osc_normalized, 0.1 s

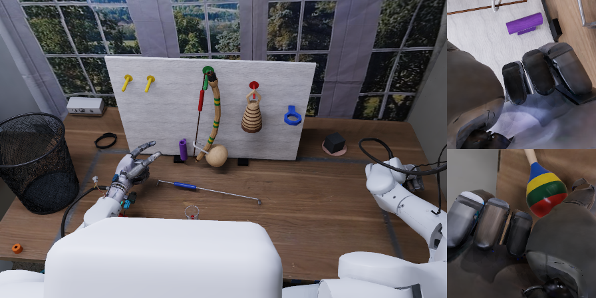R 517 -625 40, -41 -43 -80, -73 69 0, 83, tips -57 -123 227, -55 -223 226, -17 -149 123, 4 -150 118, 19 -160 112. L 634 176 152, 37 -93 8, 84 29 -46, 94, tips -82 106 223, -87 221 220, -34 144 125, -13 145 122, 3 153 113. Camera -144 -37 954, 71 0 -71, 0 -100 0

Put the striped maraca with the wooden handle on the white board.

[-0.002, -0.002, -0.003, -0.002, 0.001, -0.008, 0.11, 0.036, -0.085, 0.008, 0.042, 0.107, 0.014, 0.000, 0.000, 0.000, 0.000, 0.000, 0.000, 0.000, 0.000, 0.000, 0.000, 0.000, 0.000, 0.000, 0.000, 0.000, -1.00, 0.000, 0.000, 0.000, 0.000, 0.000, 0.000, 0.000, 0.000, 0.000, 0.000, 0.000, 0.000, 0.000, 0.000, 0.000]
